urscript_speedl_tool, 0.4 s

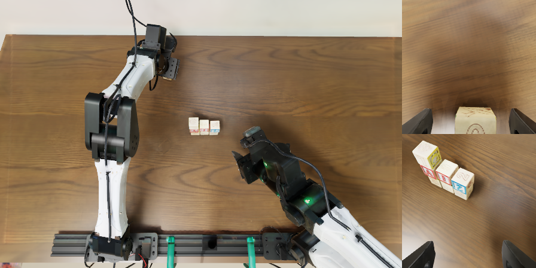R 124 652 187, -38 65 66, 87 0 50, 54. L -116 755 521, 11 87 48, 97 1 -25, 60. Camera 790, 1 94 34, 100 -1 0

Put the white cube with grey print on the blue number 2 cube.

speedl(in_tool([0.000, 0.000, 0.000, 0.00, 0.00, 0.00]), a=5) # right
rq_move(102) # right
speedl(in_tool([0.002, 0.000, -0.001, 0.00, -0.01, 0.00]), a=5) # left
rq_move(83) # left
